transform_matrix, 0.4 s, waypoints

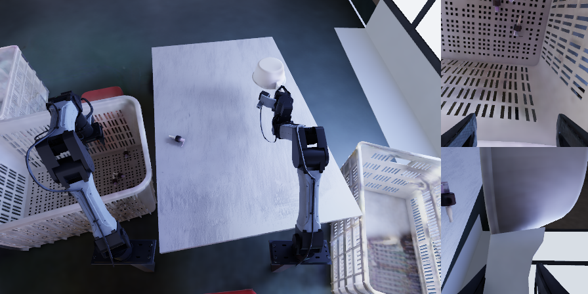R 668 -307 563, 99 -16 -5, 5 -1 100, 32. L 392 486 517, 2 1 -100, 40 -92 0, 61. Camera -160 -10 1344, 55 -2 -83, 0 -100 2
right matrix: 0.163 0.046 0.985 0.668 0.987 -0.008 -0.163 -0.307 0.001 0.999 -0.047 0.563; gripper: 0.032
left matrix: 0.915 0.403 0.020 0.392 0.403 -0.915 0.009 0.486 0.022 0.000 -1.000 0.517; gripper: 0.061

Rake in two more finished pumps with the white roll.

right matrix: 0.158 0.037 0.987 0.669 0.987 0.001 -0.158 -0.306 -0.007 0.999 -0.037 0.561; gripper: 0.000
left gripper: 0.062
